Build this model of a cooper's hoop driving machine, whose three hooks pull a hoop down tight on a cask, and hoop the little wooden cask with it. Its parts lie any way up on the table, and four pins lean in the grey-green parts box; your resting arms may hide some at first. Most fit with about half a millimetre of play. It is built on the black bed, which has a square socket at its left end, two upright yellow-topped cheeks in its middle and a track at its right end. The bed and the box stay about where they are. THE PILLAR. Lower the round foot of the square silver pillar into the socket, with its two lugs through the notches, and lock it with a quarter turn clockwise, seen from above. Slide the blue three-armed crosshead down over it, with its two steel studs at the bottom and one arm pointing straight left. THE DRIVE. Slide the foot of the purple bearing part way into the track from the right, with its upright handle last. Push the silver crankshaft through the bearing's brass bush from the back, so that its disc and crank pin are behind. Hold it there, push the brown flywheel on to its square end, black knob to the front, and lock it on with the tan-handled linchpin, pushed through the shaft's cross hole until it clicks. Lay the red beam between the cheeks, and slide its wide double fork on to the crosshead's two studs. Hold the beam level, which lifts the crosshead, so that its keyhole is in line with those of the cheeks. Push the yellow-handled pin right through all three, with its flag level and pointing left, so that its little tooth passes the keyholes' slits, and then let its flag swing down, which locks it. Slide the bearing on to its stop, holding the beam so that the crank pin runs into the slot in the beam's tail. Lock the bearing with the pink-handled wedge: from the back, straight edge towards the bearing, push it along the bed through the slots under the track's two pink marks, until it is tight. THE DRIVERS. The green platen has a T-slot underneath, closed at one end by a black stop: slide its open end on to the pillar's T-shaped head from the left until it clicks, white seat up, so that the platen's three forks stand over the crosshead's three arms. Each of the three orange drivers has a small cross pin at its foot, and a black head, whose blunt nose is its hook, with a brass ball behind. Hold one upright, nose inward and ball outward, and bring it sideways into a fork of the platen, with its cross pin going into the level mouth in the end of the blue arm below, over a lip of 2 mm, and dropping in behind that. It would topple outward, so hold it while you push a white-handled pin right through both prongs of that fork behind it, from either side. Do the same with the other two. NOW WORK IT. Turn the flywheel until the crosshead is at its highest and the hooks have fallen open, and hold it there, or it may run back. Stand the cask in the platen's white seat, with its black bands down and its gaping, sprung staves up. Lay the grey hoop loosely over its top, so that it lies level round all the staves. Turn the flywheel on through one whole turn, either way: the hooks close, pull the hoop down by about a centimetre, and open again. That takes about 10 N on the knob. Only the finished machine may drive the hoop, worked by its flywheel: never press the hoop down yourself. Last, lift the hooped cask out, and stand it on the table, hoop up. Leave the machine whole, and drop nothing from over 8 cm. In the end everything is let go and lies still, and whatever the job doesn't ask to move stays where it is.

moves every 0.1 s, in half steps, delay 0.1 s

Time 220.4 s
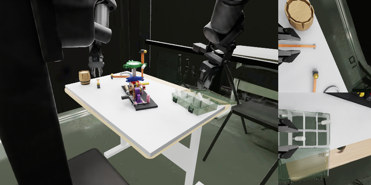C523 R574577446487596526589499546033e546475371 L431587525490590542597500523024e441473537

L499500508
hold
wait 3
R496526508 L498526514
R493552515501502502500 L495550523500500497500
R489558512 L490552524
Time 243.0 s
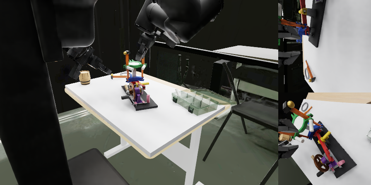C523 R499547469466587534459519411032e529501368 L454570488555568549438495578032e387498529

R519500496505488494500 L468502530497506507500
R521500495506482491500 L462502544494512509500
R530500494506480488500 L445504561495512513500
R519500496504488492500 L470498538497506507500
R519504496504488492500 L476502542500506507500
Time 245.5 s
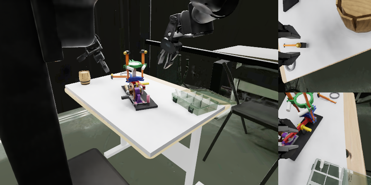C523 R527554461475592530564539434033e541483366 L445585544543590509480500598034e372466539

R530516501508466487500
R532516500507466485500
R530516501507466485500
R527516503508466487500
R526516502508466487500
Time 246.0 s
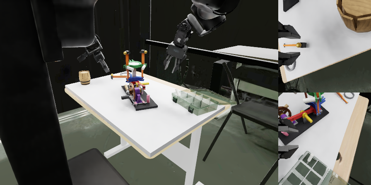C523 R536559460479593529588531464033e543482371 L445585544543590509480500598034e372466539

R524518500505466487500
R520520501505464487500
R517520503505464487500
R517522503505464487500
R516524501505464487500
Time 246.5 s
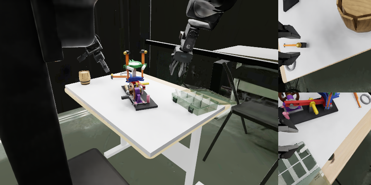C523 R543564459482594528597521492033e544480374 L445585544543590509480500598034e372466539

R516526498505464487500
R515528497504464488500
R508518497500478493500
R506516498501482494500
R510518503504478492500
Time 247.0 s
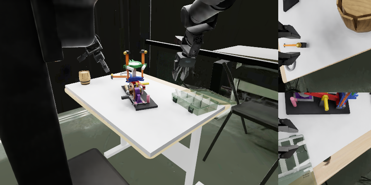C523 R547570459484595527597510521033e545478375 L445585544543590509480500598034e372466539

R507520500501478492500
R503512498499488496500
R501510502500490497500
R504512502502486496500
R504516502501484494500
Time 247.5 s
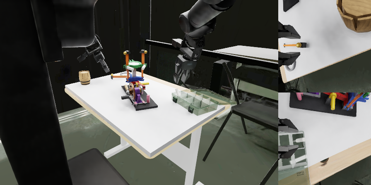C523 R549574460486595527593503537033e546477376 L445585544543590509480500598034e372466539

R504514502501484494500
R502512503499486496500
R501508502499494498500
hold
hold
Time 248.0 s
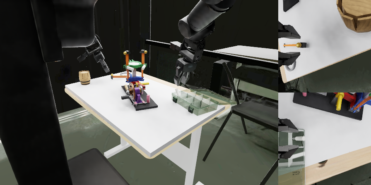C523 R549577460487596526589500546033e546477377 L445585544543590509480500598034e372467539

hold
L506512501e510510503
L518534502e530526508
L522540499501500502500e536530509
L508524497e521516505
L496510498
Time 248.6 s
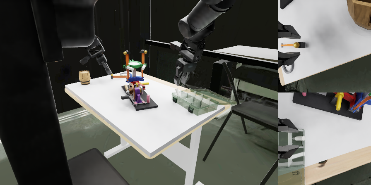C523 R549577460487596526589500546033e546477377 L449589545543590509480500598034e376470541

L496504501
hold
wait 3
R500514503e498508504
R495538511503500500500e492522516
R490548510e491526519
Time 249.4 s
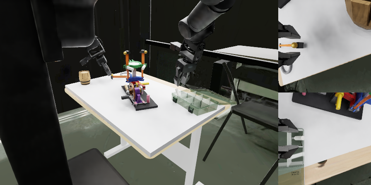C523 R549579461487595527589500546033e546478378 L448591544542590509480499598034e377470541

R494530502e493516510
R499510498
hold
hold
hold
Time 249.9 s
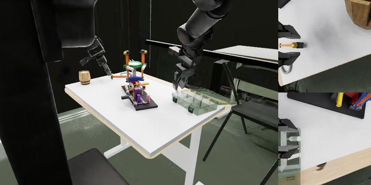C523 R548584462486595527589500546033e544481380 L448591544542590509480499598034e377471541

R498516504 L507514500
R497534510500502500500 L514530502
R495526506500502500468 L509524499500500503465
R497510500500502500468 L499510498500500503465
R500500500500500500479 L497502500500500500477
R500500500500500500488 L498500501500500500483
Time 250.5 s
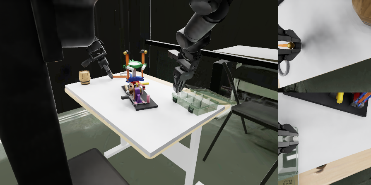C523 R548588463486595527589500545014e544484382 L451594545542590509480499598018e380473541

R500500500500500500487 L497500500500500500483
R500500500500500500487 L497500500500500500483
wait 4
R497486507 L500488500
R493472515 L500476500
R494458516 L504458502
R498452511 L507444503
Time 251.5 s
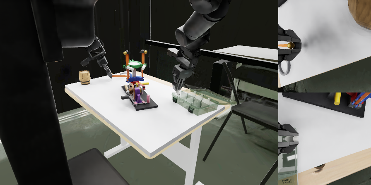C523 R547585465486595527589500545014e544482382 L449592544542591509480499598018e379471541

R501446504 L510446500487490499490
R499442506 L515452497476480500490
R499462506 L519454499473478500490
R501484504 L520454498473478500490
L520456498472478502490
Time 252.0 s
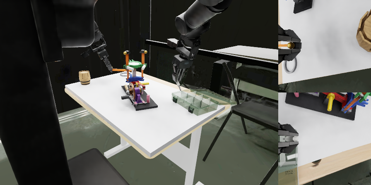C523 R546574466487595528589499545014e546478380 L451580542540592498467516593018e375466541

L522458497472478502490
L523458498472478502490
L522458497473478504490
L527460496475478506490
L527460493473478507490
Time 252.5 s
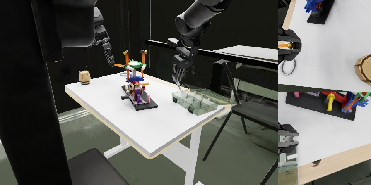C523 R546574466487595527589500545014e546478380 L455570539538591482448537577018e376464542

L527462493473478507490
L525462494473478507490
R498470504500510507490 L526464492474480508490
R493440507500520514490 L526466492475480510490
R502450513503516508490 L519478496486488505490
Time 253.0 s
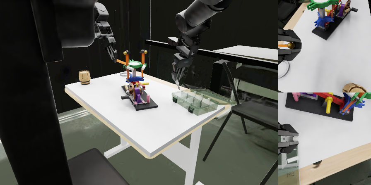C523 R545571466483595527591504540014e546477380 L460561536535587466431549554018e381464544

R500452514502516510490 L515480497486490505490
R493442510500520517490 L517476490481486508490
R499440516501518512490 L520478493483488507490
R498438521501520512490 L516480491481488508490
R490434524500522517490 L517478490480486509490
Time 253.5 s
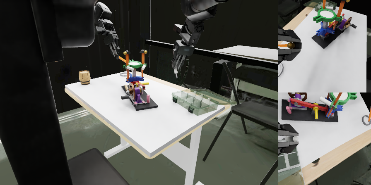C523 R543557468477592530596516525014e547474379 L464556534534584457422551537018e384464545

R493442525500518514490 L517480490484488509490
R492444527499518513490 L517480490483488510490
R488440531497522517490 L520478486479486512490
R490444531499518516490 L517482490484490509490
R489450532498520514490 L517482490484490509490
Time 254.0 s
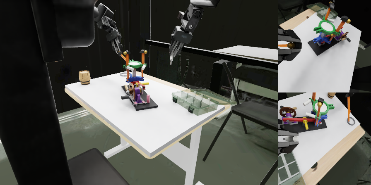C523 R540543473469589533595530508014e548473382 L468551531532579448415548520018e388465546

R480448538495522518490 L520480486480486514490
R482454537499518516490e508476529 L518484487484488512490
R482462540497518517490e509466530 L518484487484490512490
R481464543492522516490 L521480485480488514490
R481472543495518513490 L520484486483490510490
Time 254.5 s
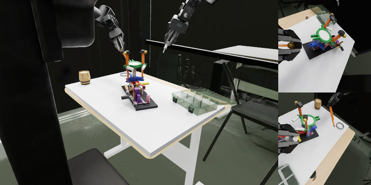C523 R533529482460584536588546489014e549470390 L473546527530573438408539502018e391466546

R473482546496516515490 L518486485484490512490
R468488552492520520490e498486538 L520484483482488515490
R469494546492516516490e500486534 L518484485484492512490
R474508543492516513490 L520486483484492512490
R465518551491520519490 L523486481480490517490
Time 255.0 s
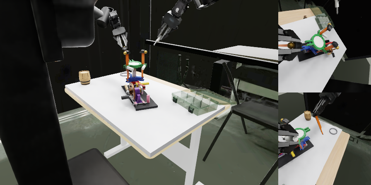C523 R526524493454580538578557475014e549467399 L477542524529566431405529489018e394467546

R466522541492516516490 L519488482483492514490
R467534536492516516490 L519492479485492513490
R466542541489518520490 L521492478482490515490
R467544533490514517490 L519492479483492514490
R471550528490514517490 L517498478483494514490
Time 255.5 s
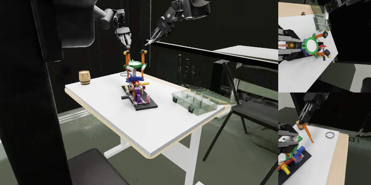C523 R517530505447574541561567458014e545473407 L482540519527558423404511475018e398468547

R471558528488518521490 L516502474482492515490
R472556522489514520490 L514504478486494515490
R474558518489514520490 L506502488493498507490
R477564519488518521490 L504500495
R476560515488514518490
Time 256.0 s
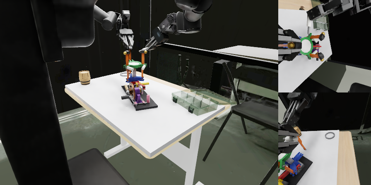C523 R511541511441568543545572447014e540480413 L485540515525552418405498470018e401470547

R481552511492510516490
R487546509492510513490
R488544504491510511490
R488534504493508510490
R490528502494504509490
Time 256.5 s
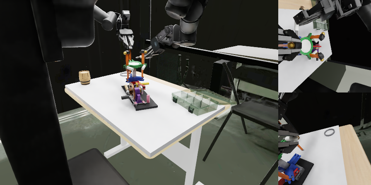C523 R507554514437563544528572437014e533487420 L485540515525552418405498470018e401470547

R491522501496504508490
R494520502496504505490
R494520502496504505490
R494518502496502505490
R493518500496502505490
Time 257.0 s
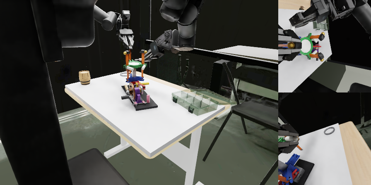C523 R506558515434561545521572434014e529488424 L485540515525551418405498470018e401470547

R496518501
R496512501
R497506500e502502496
R497504500e504500492
hold
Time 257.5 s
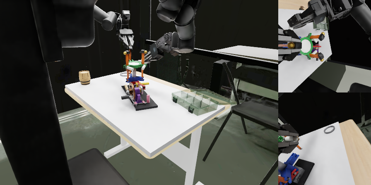C523 R505560515433560544519571433014e527489427 L485540515525551418405498470018e401470547

Re504502492
Re504502492
Re504502492
Re504502492
Re504502492
Re504504492 L503500490
Re504504492 L506500484
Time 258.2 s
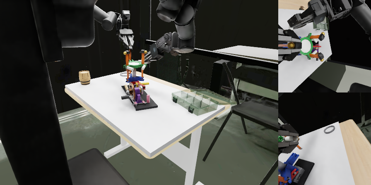C523 R505560515434560544519571433014e527489427 L485540515525551418405498470018e401470547

Re504504492 L505498482503502500490
R496504498e504502492 L502500489
R496504498e504502492 L503498490
R499504498 L502500489
R502504499 L502498486503500500490
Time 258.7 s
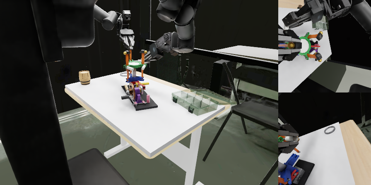C523 R505560515433560545519572433014e527489427 L486540511524552418404498471018e402470547

Re504502492 L504498488
Re504502492 L503498493
Re504502492
Re504502492
Re504502492
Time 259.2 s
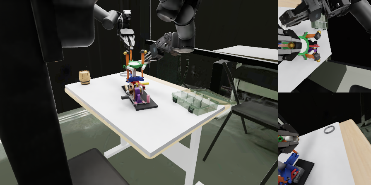C523 R505560515434560545519571433014e527489427 L487540509524553419404498470018e402469547

Re504504492 L499500498
Re504504492 L499500496503500498490
Re506502491 L499500496
Re506502491 L499500496
Re506502491 L500500497
Re506502491 L502500499
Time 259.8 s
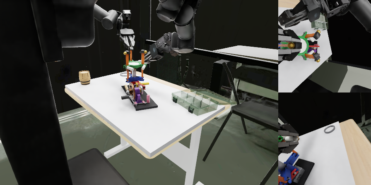C523 R505561515433560544520571433014e527489427 L487540507525554419404500471018e401469547

Re506502491
Re506502491 L499500498
Re506502491 L500500497
Re506502491 L503500498
Re506502491 L502500496
Re506502491 L504500492
Re506502491 L501500494
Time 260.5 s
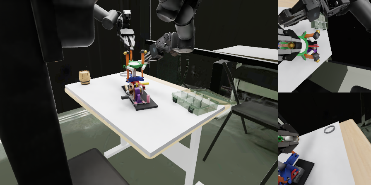C523 R505561515434560544519571433014e527489427 L487540506525554419405499470018e401469547

Re506502491
Re506502491
Re506502491
Re506502491 L502500496
Re506502491 L503500493
Re506502491 L501502492
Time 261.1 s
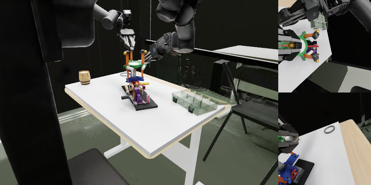C523 R505560515434560544519571433014e527489427 L487540506525554419405500470018e401469547

Re506502491 L501502492501502502490
Re506502491 L501502494
Re506502491 L502502496
Re506502491
Re506502491
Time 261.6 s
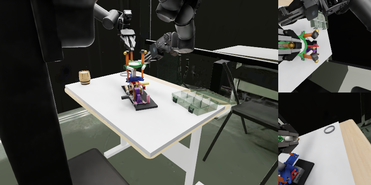C523 R505560515434560544519571433014e527489427 L488541504524554420404499471018e402469547

Re506502491
Re506502491
R498496497503500500490e510504486
R491492491510498503490e514504475
R491492487511496502490e514504478
R496496491506496501490e506502488
R499496498
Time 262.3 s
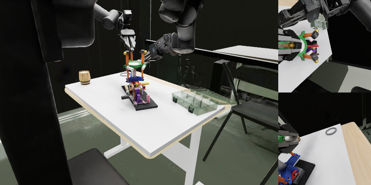C523 R504560514432557546520575437014e529490424 L488541504524554420404499471018e402469547

hold
hold
hold
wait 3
R497500500
R494500499
